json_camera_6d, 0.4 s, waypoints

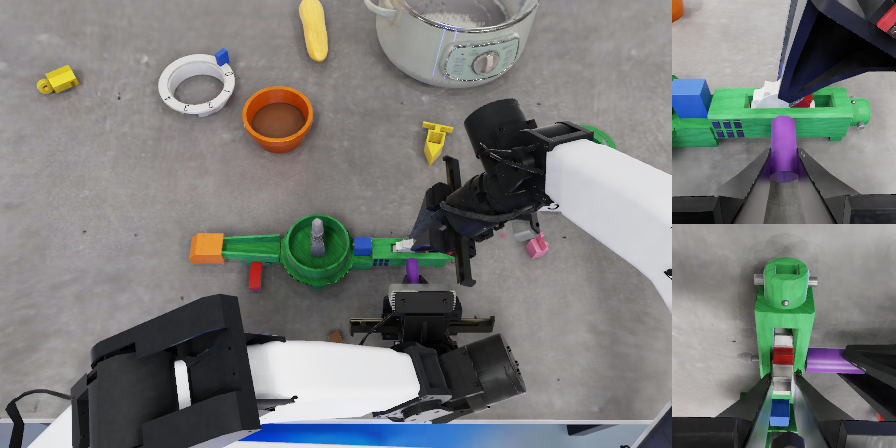R 104 23 724, -50 39 77, -1 89 -46, 12. L 100 78 720, -1 -54 84, 100 0 1, 16. Camera 706, 2 -46 -89
{"right": {"position": [0.104, 0.023, 0.724], "rotation": [0.864, 0.235, 0.446, -0.006, 0.889, -0.458], "gripper": 0.012}, "left": {"position": [0.100, 0.078, 0.720], "rotation": [0.007, -0.840, -0.543, 1.000, 0.003, 0.009], "gripper": 0.016}}

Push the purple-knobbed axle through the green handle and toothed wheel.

{"right": {"position": [0.104, 0.023, 0.724], "rotation": [0.864, 0.236, 0.446, -0.006, 0.888, -0.459], "gripper": 0.027}, "left": {"position": [0.100, 0.078, 0.720], "rotation": [0.006, -0.839, -0.543, 1.000, 0.002, 0.008], "gripper": 0.000}}
